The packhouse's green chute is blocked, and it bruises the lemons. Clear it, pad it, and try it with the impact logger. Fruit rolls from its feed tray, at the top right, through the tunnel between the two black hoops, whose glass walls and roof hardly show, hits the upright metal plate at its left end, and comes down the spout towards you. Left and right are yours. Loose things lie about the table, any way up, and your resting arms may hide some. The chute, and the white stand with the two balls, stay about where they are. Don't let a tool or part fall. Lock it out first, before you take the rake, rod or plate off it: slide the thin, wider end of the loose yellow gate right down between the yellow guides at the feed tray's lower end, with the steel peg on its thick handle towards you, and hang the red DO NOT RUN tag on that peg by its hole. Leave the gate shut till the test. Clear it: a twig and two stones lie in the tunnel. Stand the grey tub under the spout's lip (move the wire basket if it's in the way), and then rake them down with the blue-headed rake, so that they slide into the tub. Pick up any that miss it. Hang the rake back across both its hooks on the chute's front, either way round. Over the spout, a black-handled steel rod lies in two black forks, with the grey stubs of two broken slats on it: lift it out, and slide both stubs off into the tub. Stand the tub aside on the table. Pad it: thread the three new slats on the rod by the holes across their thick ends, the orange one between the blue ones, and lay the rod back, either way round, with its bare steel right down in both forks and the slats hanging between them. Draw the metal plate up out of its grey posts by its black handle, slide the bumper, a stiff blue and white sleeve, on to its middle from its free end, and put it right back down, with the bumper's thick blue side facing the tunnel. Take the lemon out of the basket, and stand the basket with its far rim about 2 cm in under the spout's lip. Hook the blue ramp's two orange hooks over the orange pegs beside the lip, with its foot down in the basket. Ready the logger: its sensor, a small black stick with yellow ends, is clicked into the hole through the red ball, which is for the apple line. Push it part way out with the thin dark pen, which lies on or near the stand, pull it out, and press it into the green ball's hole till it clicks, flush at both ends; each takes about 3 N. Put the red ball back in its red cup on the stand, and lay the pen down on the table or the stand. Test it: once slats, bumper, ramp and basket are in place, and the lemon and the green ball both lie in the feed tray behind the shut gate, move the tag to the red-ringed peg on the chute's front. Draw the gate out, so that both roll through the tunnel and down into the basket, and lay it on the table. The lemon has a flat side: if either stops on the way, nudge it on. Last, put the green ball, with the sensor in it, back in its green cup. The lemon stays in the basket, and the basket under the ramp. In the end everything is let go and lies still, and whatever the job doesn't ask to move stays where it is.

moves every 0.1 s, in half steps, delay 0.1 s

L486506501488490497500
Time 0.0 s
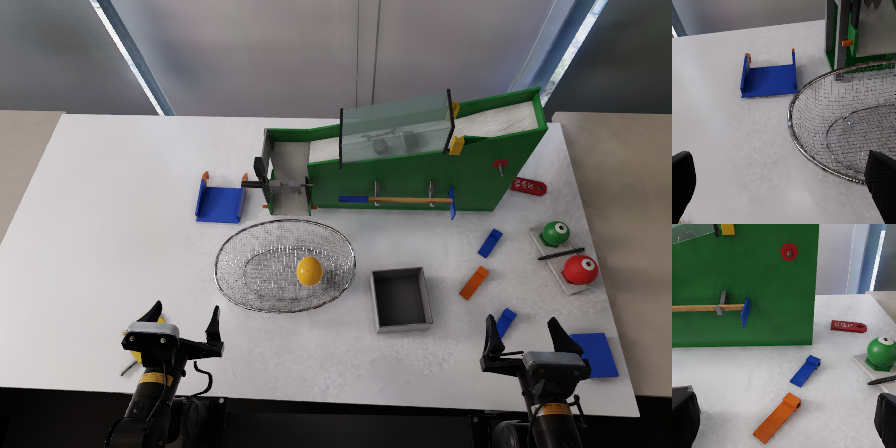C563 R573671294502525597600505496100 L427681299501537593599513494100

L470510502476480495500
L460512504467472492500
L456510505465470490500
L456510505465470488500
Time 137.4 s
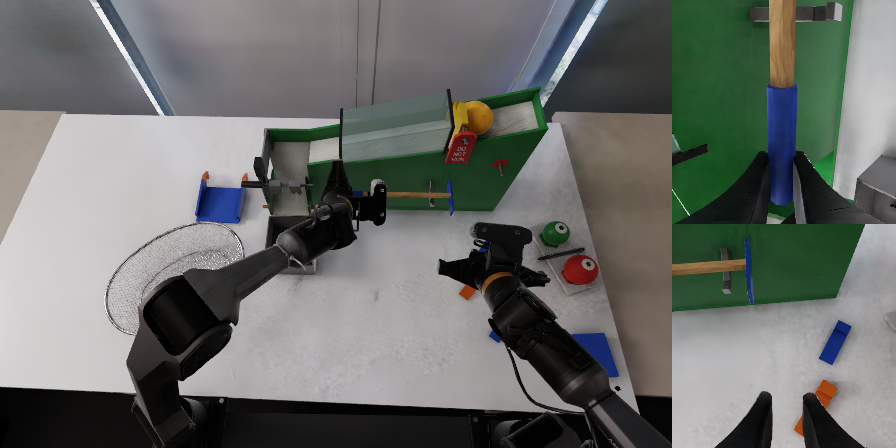C563 R558667322510573568599501484018 L496682360504570571497571430014

L515518509
L515518509500500500490
L512516507
L508512504
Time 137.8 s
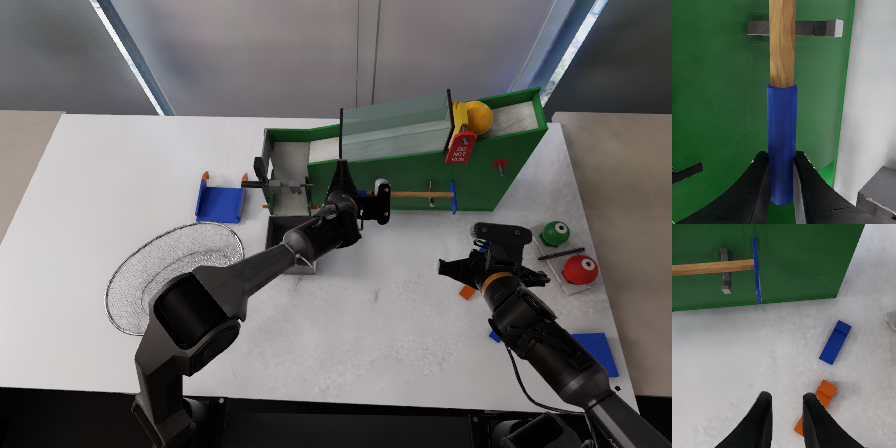C563 R558667322510573568599501484018 L498684361504570571497571430014

L506512502
L504510500
L504510500
L504510500
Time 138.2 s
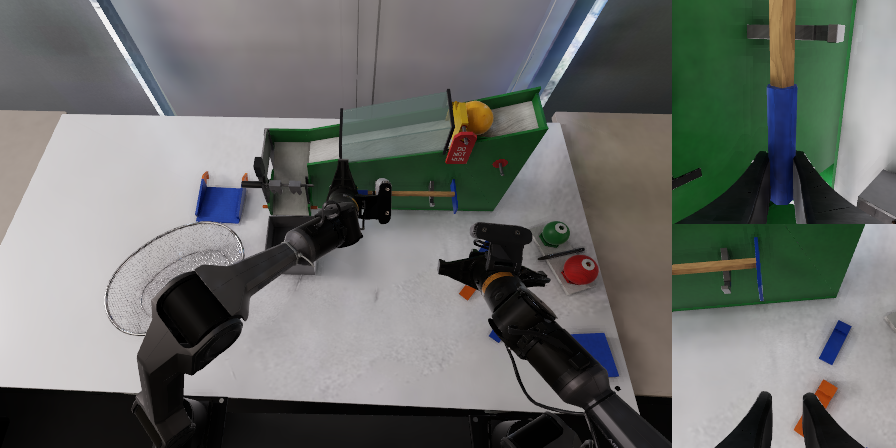C563 R558667322510573568599501484018 L498684361504570571498571430014

L502508502
L502504502
hold
hold
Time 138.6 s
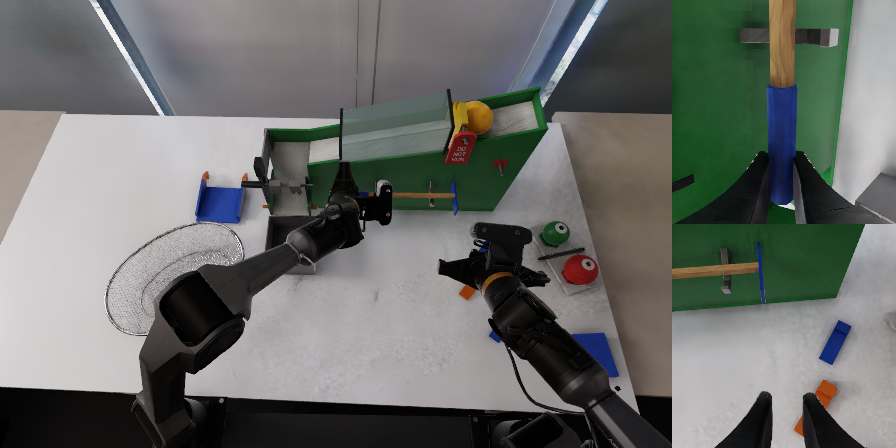C563 R558667322510573568599501484018 L499685361504570571497571430014

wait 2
L498510502
L498518506
L496522506
L494524504
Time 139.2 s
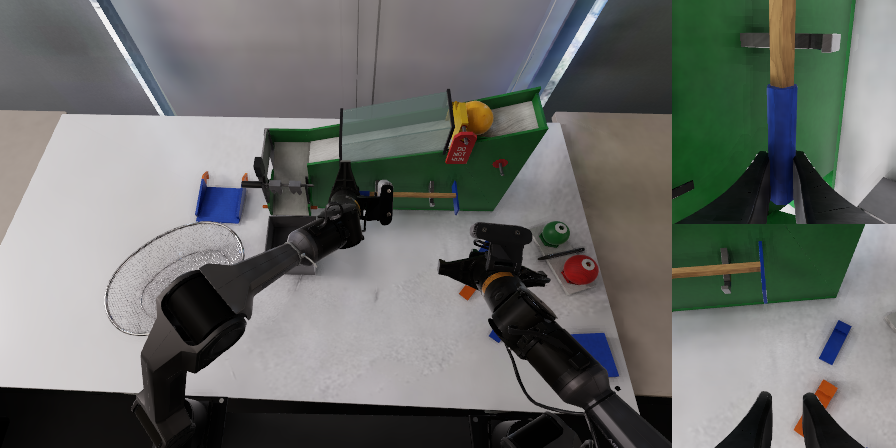C563 R558667322510573568599501484018 L500686362505570572497572430014

L492524502
L490526501
L490528499
L488528499
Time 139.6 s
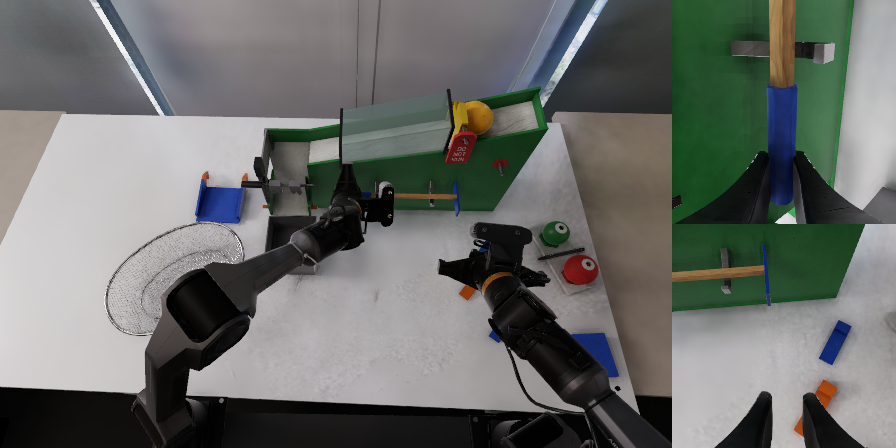C563 R558667322510573568599501484018 L500689362505569572497572431014

L488522499
L488516499
L488512499498498502516
L488512499498498502516
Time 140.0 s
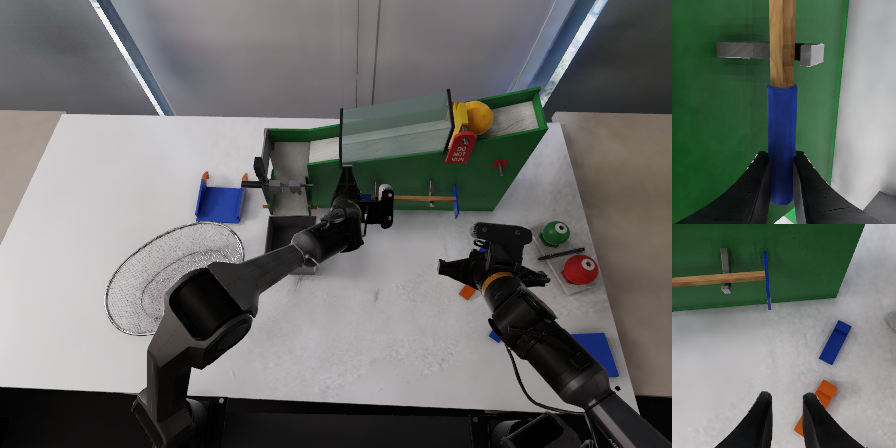C563 R558667322510573568599501484018 L500690362505569572497572431017

L490510499498498502512
L492506498
L496502498
hold
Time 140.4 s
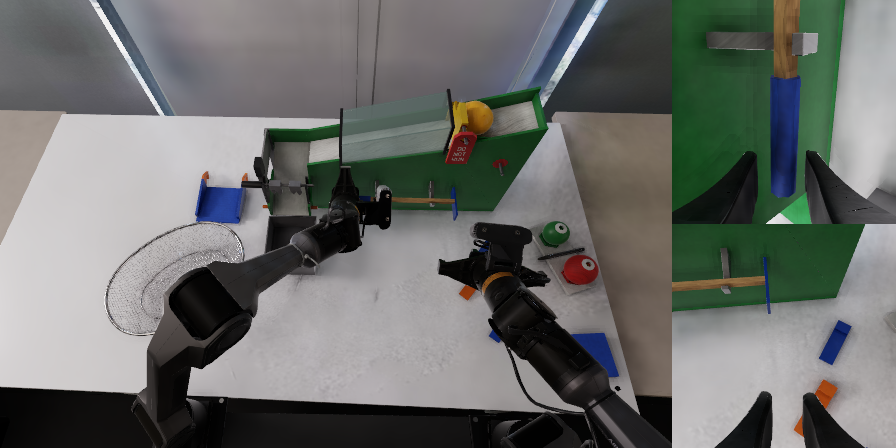C563 R558667322510573568599501484018 L499691362504570571497572430028

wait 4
L498474474
L497448448
L475414445
L455392457
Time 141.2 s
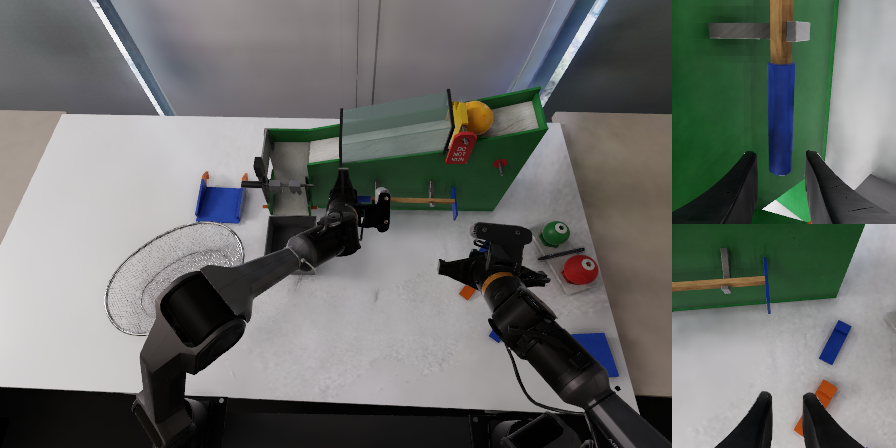C563 R558667322510573568599501484018 L498685357504570571496572430028

L436408474
L425432484
L419450491
L445468493
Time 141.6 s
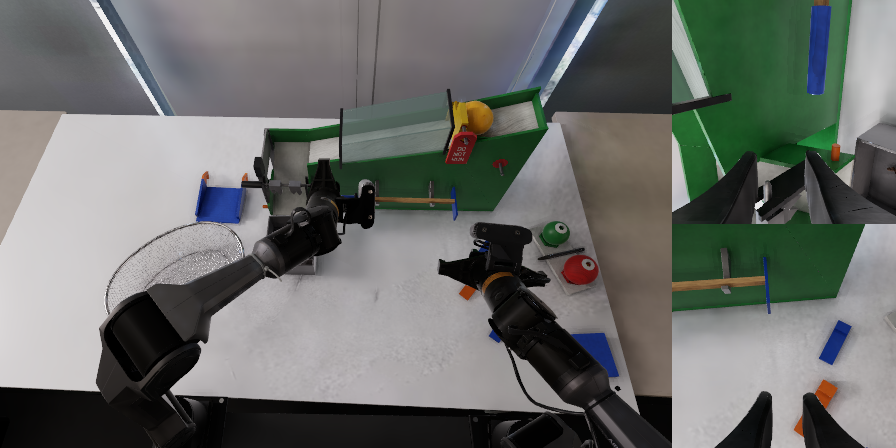C563 R558667322510573568599501484018 L486672354503570572497572430028

L446476495
L436480494
L426480494
L444482497502502498500
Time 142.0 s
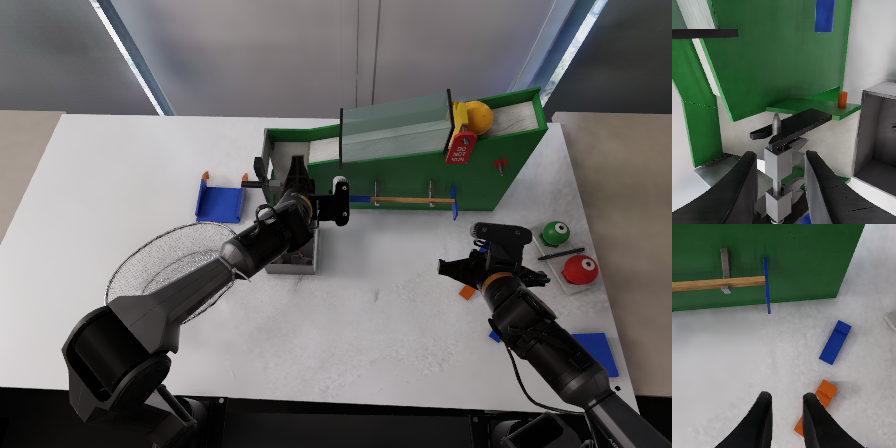C563 R558667322510573568599501484018 L473668353502570571497571430028

L446484497
L438486496
L430486494
L444488497
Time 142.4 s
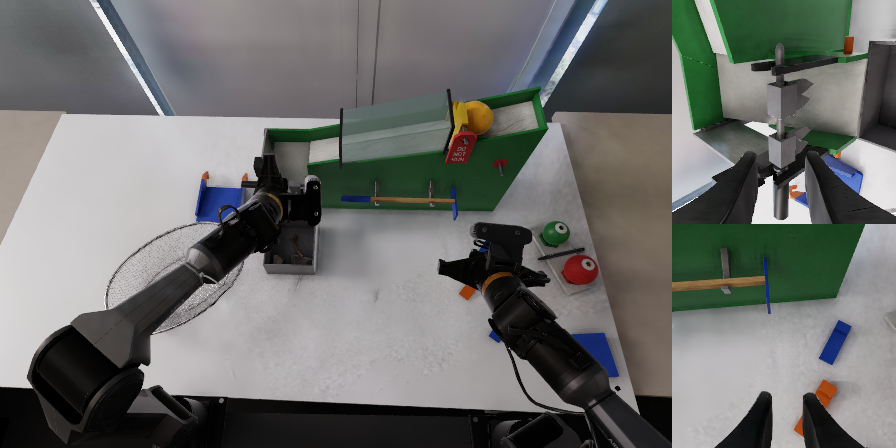C563 R558667322510573568599501484018 L462667352502570571496571430028

L456488499
L462490498
L468490498502502498500
L470490498
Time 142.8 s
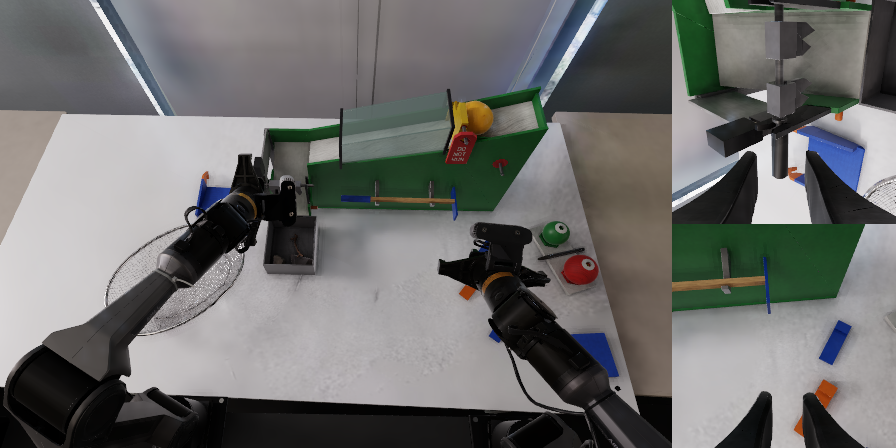C563 R558667322510573568599501484018 L453666352502571571496571430028

L478490499
L484490501
L488490501
L488490501
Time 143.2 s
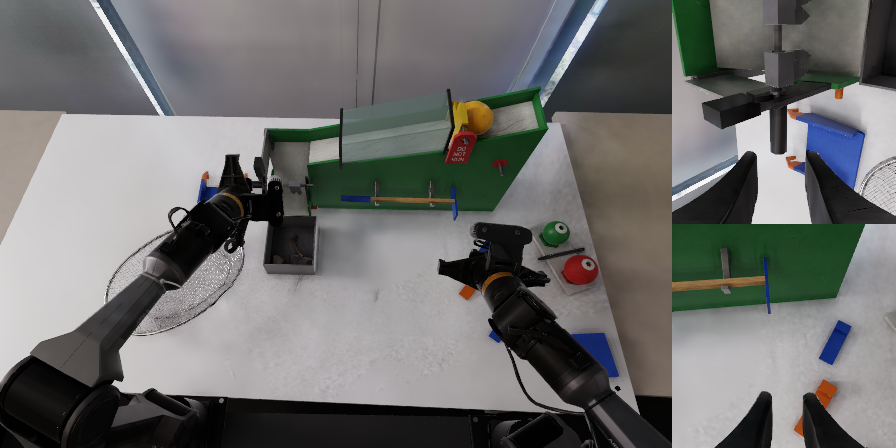C563 R558667322510573568599501484018 L450666351502571571496571429028

L488490501
L488490501
L494490500
L500492502
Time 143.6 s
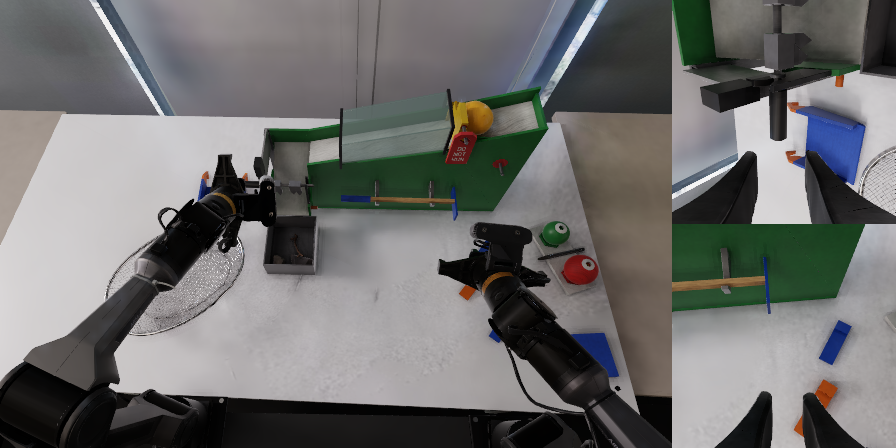C563 R558667322510573568599501484018 L447666351502571571496571429028

L504492502
L506492502
L506492502
L504492502
L504492502
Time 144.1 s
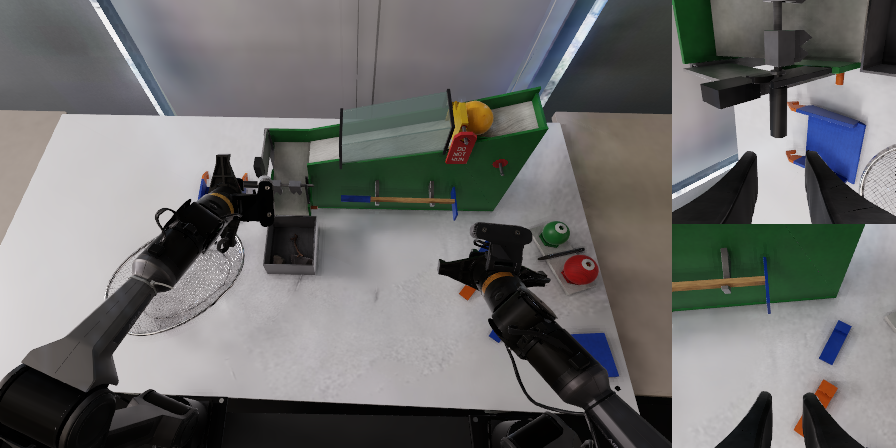C563 R558667322510573568599501484018 L447665351502570571496571430028

L502496502
hold
hold
hold
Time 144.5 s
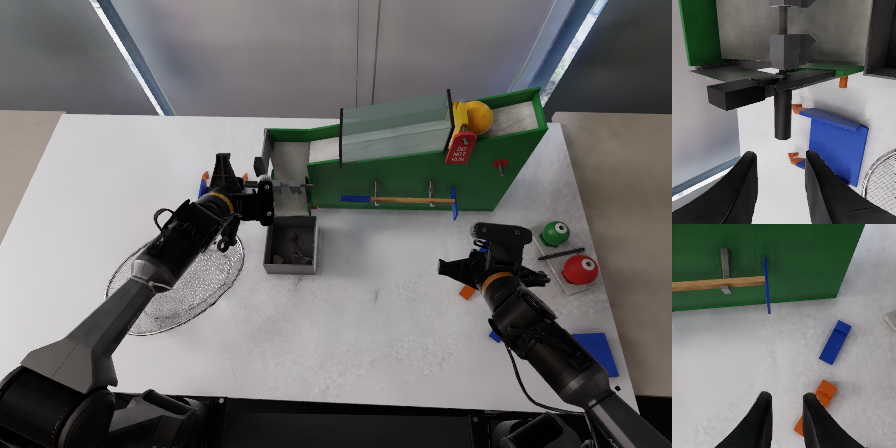C563 R558667322510573568599501484018 L447665351503570571497572430028

hold
L501518520
L502534536
L504538538
L504536538
L502528536
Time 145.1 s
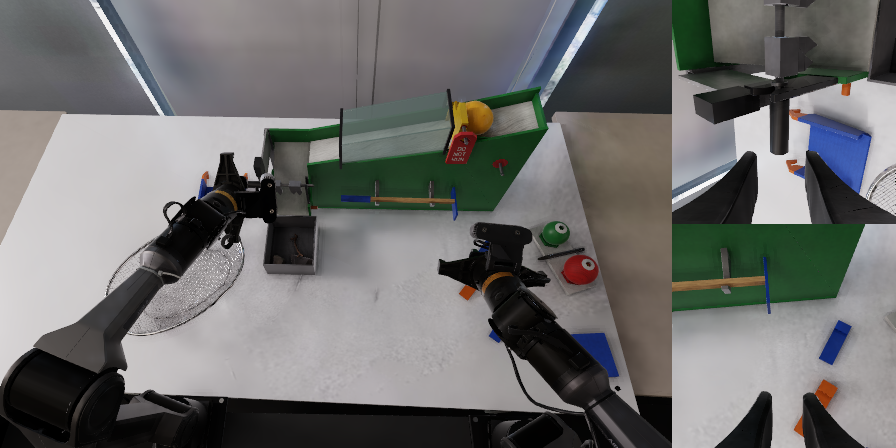C563 R558667322510573568599501484018 L448671356504571571497571430028

L502522534
L502518530
L501510524
L501508522
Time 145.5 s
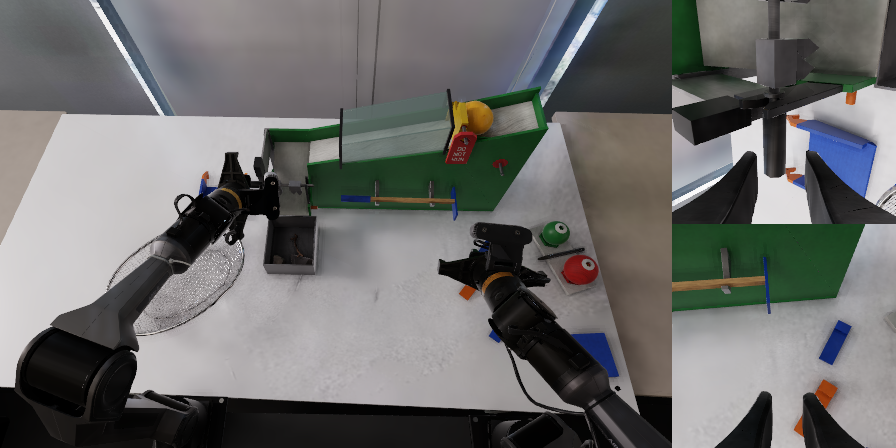C563 R558667322510573568599501484018 L448675359504571571497571429028

L501508522
L501508522
L501510522
L501508520
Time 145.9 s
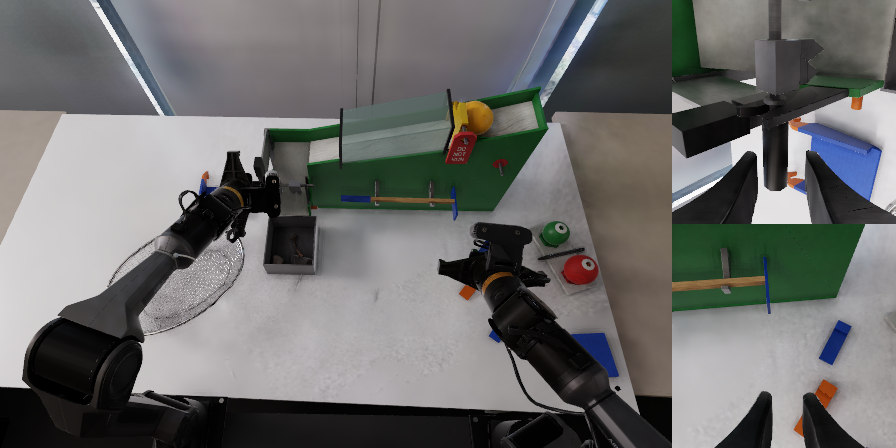C563 R558667322510573568599501484018 L448677362504571571497571429028

L501504516
L501502512
L501498510
L501498510
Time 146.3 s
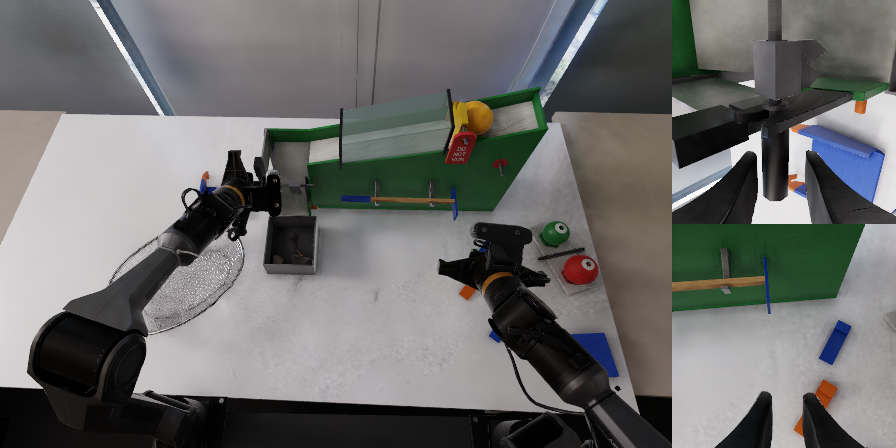C563 R558667322510573568599501484018 L448677362504570571497571430028

L500498508502498500479
L500498508502498500479
L500498506502500500490
L502502502500500500494
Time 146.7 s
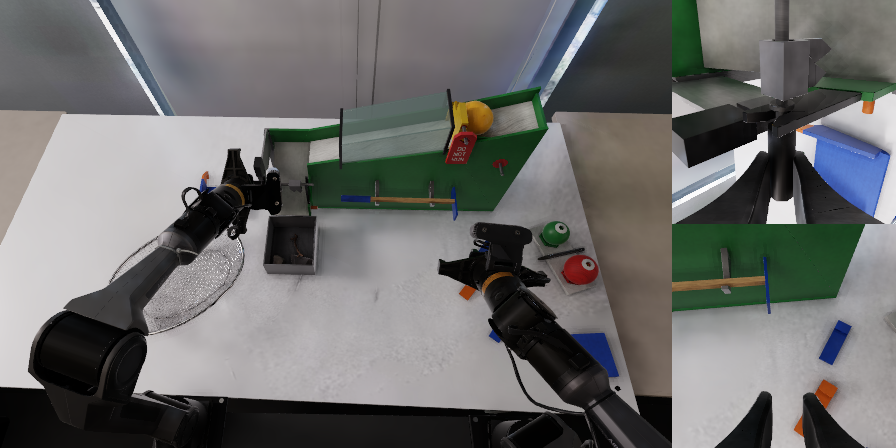C563 R558667322510573568599501484018 L448677363503570572497572430014

L502502502500500500494
L502502502498500500494
hold
hold
hold
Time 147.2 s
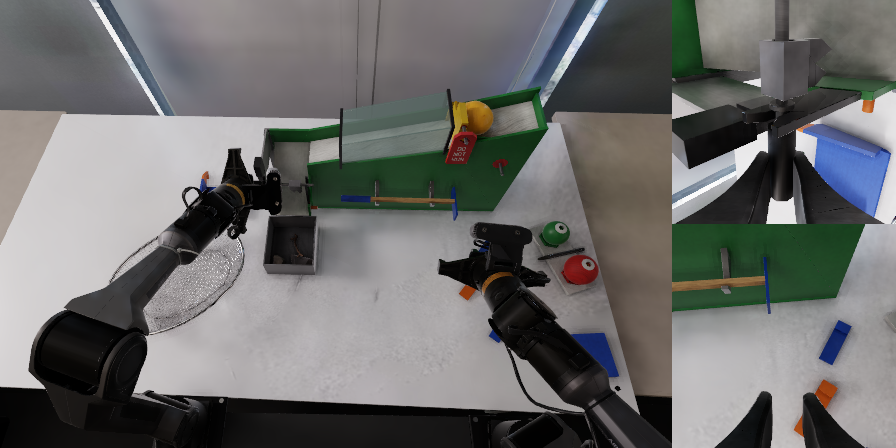C563 R558667322510573568599501484018 L448677363503570571497571430014

hold
L504482500
L506462500502502500490
L505462476
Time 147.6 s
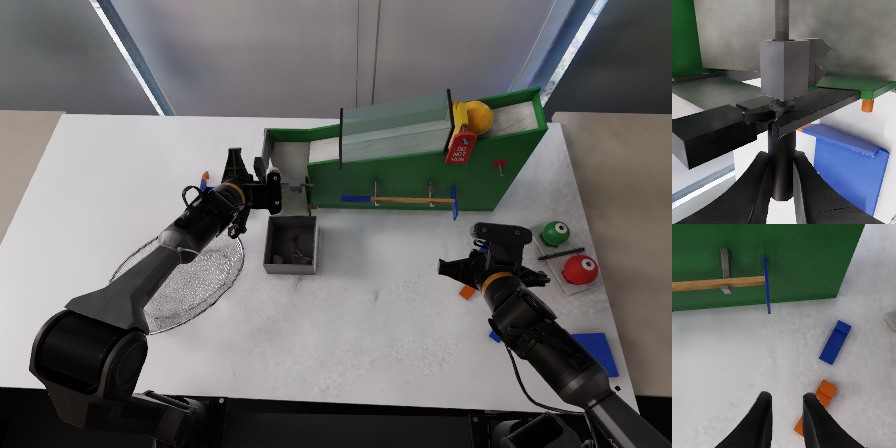C563 R558667322510573568599501484018 L448676363502571570496570429014

L501462452
L490490434502500504490
L479526423499500510490
L474544429497500512490
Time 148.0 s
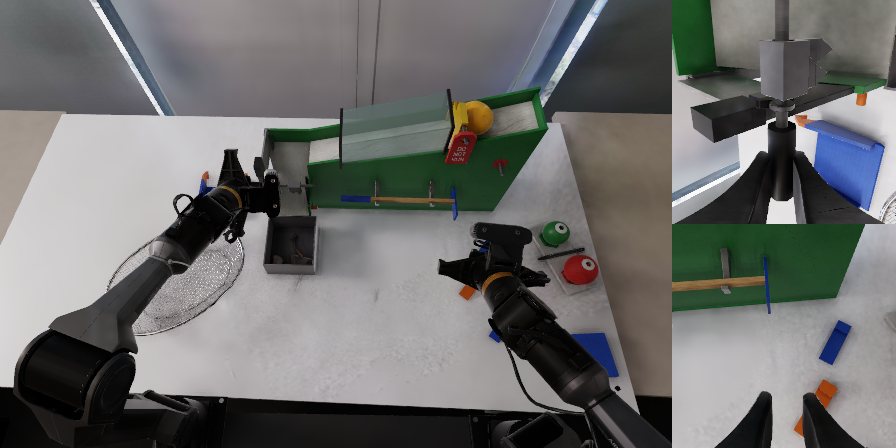C563 R558667322510573568599501484018 L447674356502570571496571430014

L468552442499500516490
L469554454503502516490
L470558460503502518490
L476542467503502514490
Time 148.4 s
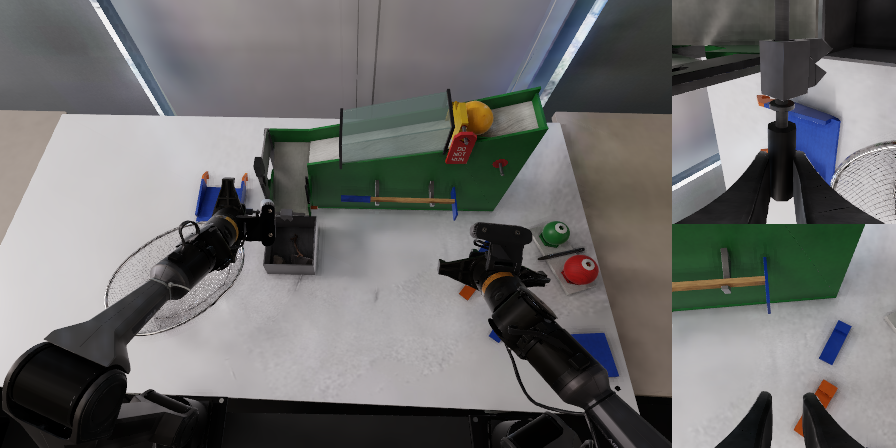C563 R558667322510573568599501484018 L441685348495570571489570429014

L484534475503502524490
L491536481502502536490
L493524484503500544490
L491506488503498548490
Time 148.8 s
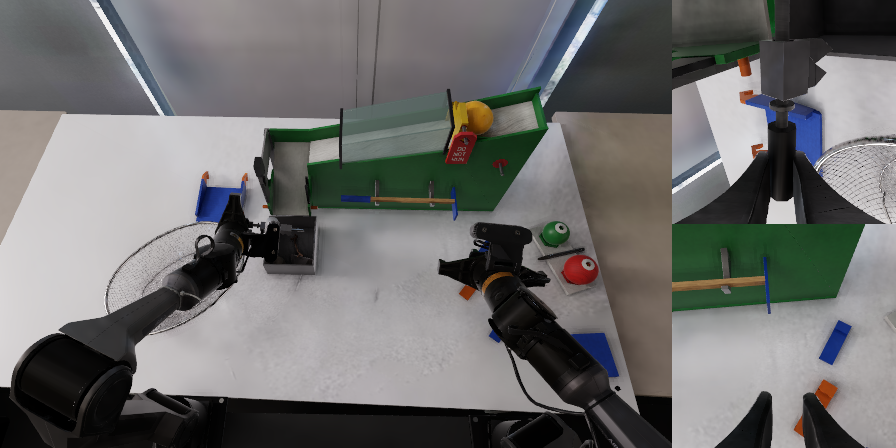C563 R558667322510573568599501484018 L442690346488569571478568430014

L493486490503498546490
L496474494505498546490
L500466496505498546490
L500464494505496546490
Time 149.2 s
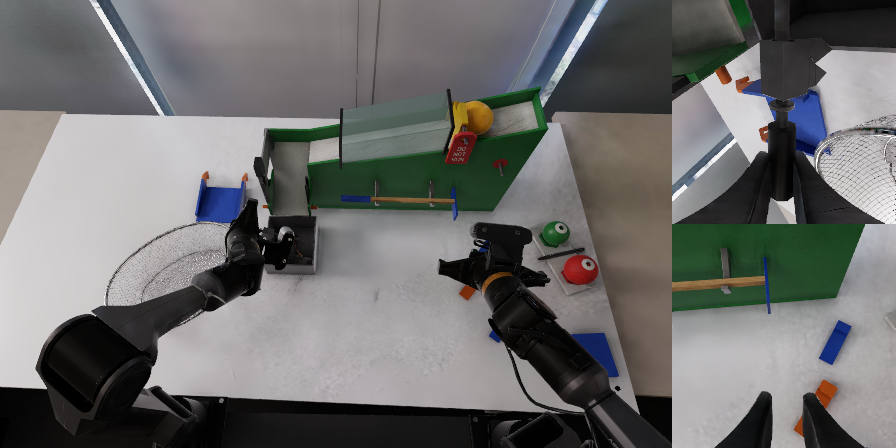C563 R558667322510573568599501484018 L443689345473563572463562431014

L500464494503496546490
L498464492503496546490
L494472492502496532490
L490480493503496518490
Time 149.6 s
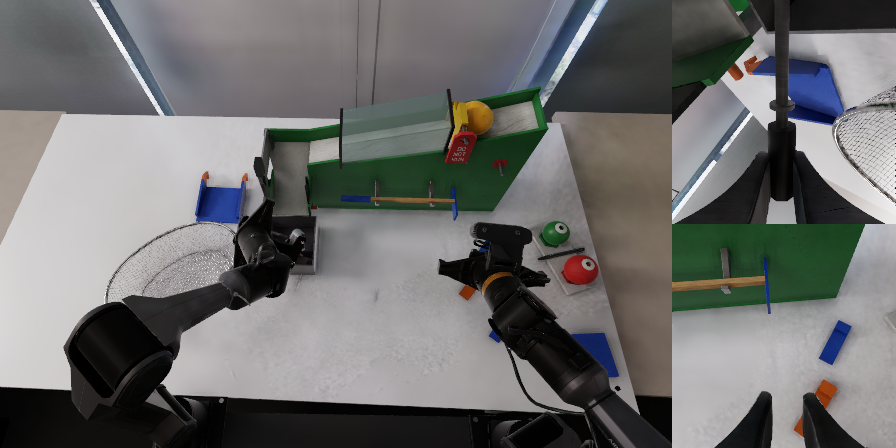C563 R558667322510573568599501484018 L445685345460555573450554432014

L488486493503496510490
L488488495502498508490
L488488495502498506490
L490488495500498506490
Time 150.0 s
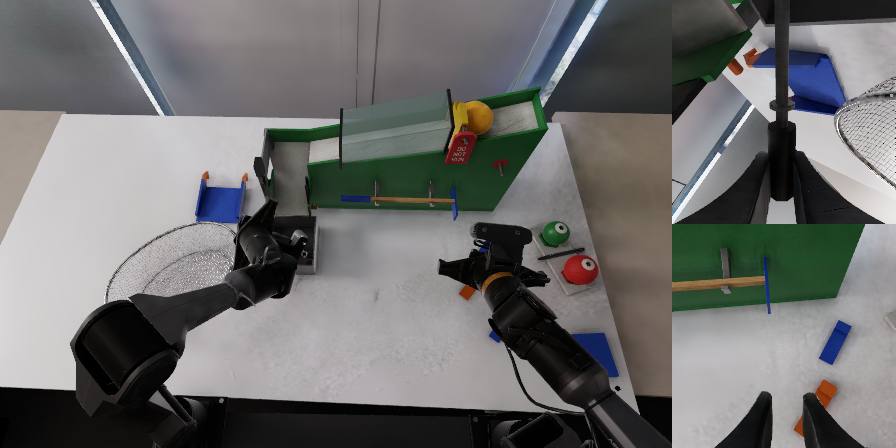C563 R558667322510573568599501484018 L445685345458554573450553432014

L490490495
L494492496
L496494496
L498498498
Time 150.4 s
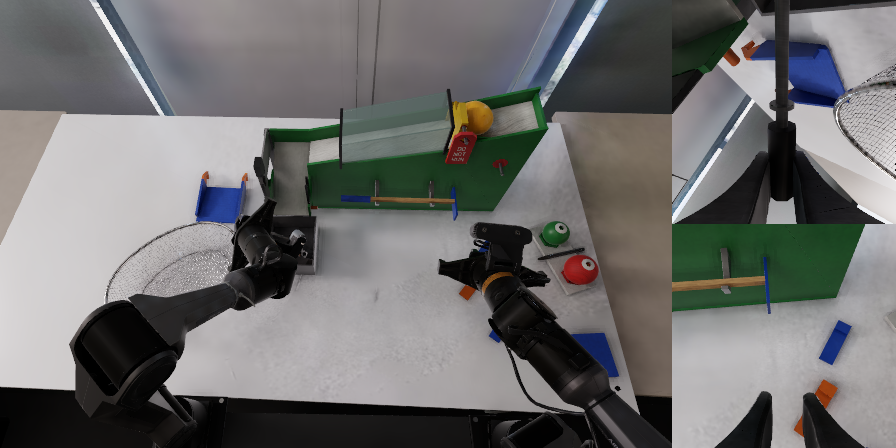C563 R558667322510573568599501484018 L444683345457553573449552432014

hold
hold
hold
hold
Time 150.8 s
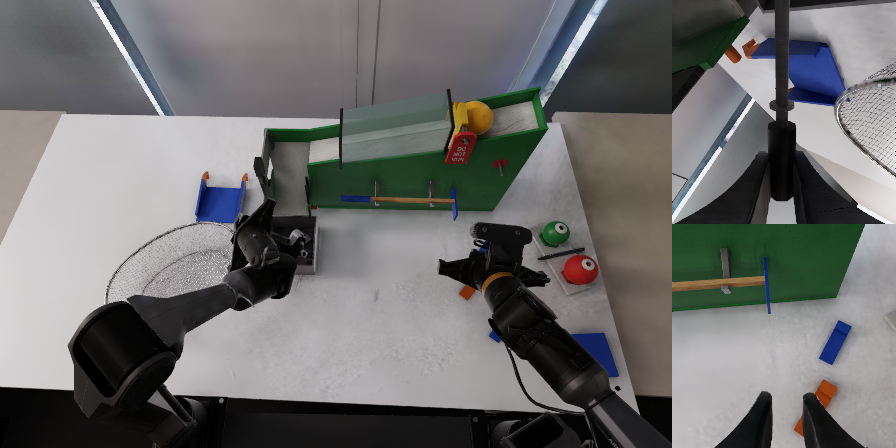C563 R558667322510573568599501484018 L444683345457553573449552432014

hold
hold
hold
R513522517492510502526 L496484498499500490490
R528544532482518507526 L490468499501500480490
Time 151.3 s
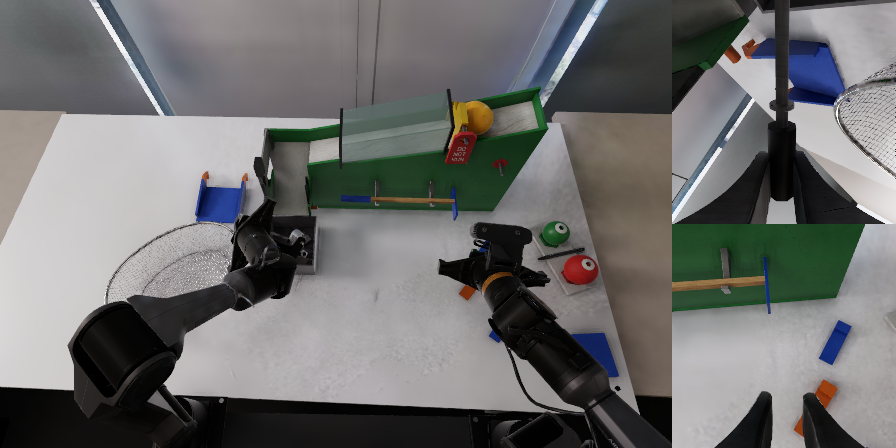C563 R560669323512574566598501482037 L444682344458554573450553432014

R530548536481520509513 L492464500501500478490
R531550544481522511500 L490464503498500474490
R533552548479524511500 L494462502498502472490
R531546544483520509500 L498464506498502474490
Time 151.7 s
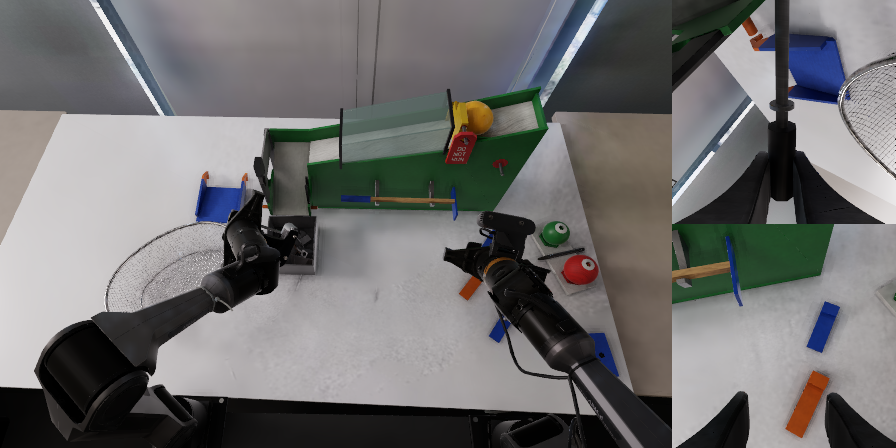C563 R565677328515582555595503470043 L441677344464559572457558431014

R533550546481520511500 L504474508501502482490
R535554548479524511500 L507484510501502490490
R531548544481522511500 L509492510502502494490
R533548542481522511500 L509492510
